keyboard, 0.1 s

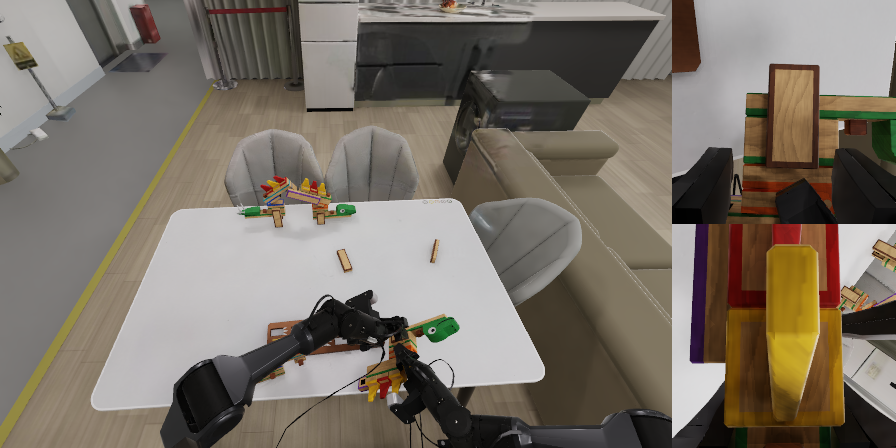R 170 758 279, -25 53 81, -60 -74 30, 31. L 137 735 311, 59 79 16, 80 -60 3, 52. Camera 907, 0 72 69, 100 0 0

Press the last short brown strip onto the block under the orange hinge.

R> x31
